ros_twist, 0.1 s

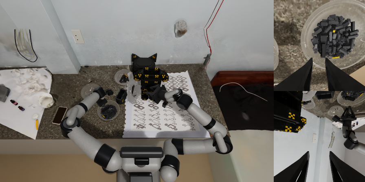R 376 -63 368, 59 66 -46, -78 62 -11, 40. L 422 283 102, 0 0 -100, -77 -63 0, 26. Camera -121 22 1140, 54 -1 -84, -1 -100 0

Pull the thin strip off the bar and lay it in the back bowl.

right_twist: {linear: {x: 0.009, y: 0.024, z: -0.002}, angular: {x: -0.04, y: -0.04, z: 0.13}}
right_gripper: {position: 0.040}
left_twist: {linear: {x: -0.006, y: 0.005, z: -0.031}, angular: {x: 0.00, y: 0.00, z: 0.00}}
left_gripper: {position: 0.026}
